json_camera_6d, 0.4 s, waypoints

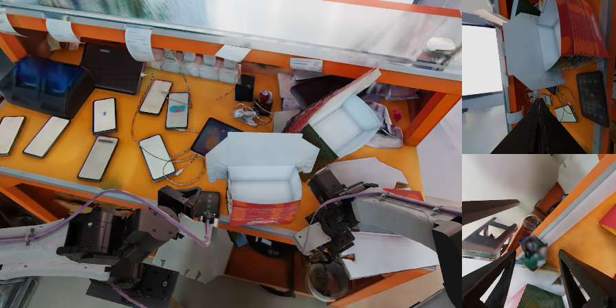R 250 229 799, 0 56 83, -47 -73 49, 64. L -77 84 650, 50 -43 75, -14 82 56, 0. Camera 812, 0 -56 -83
{"right": {"position": [0.250, 0.229, 0.799], "rotation": [-0.883, 0.392, -0.260, -0.470, -0.733, 0.491], "gripper": 0.064}, "left": {"position": [-0.077, 0.084, 0.650], "rotation": [0.854, 0.385, -0.350, -0.139, 0.817, 0.560], "gripper": 0.000}}

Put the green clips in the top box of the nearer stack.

{"right": {"position": [0.251, 0.236, 0.798], "rotation": [-0.885, 0.389, -0.255, -0.465, -0.729, 0.502], "gripper": 0.062}, "left": {"position": [-0.077, 0.084, 0.650], "rotation": [0.854, 0.386, -0.348, -0.141, 0.816, 0.560], "gripper": 0.000}}
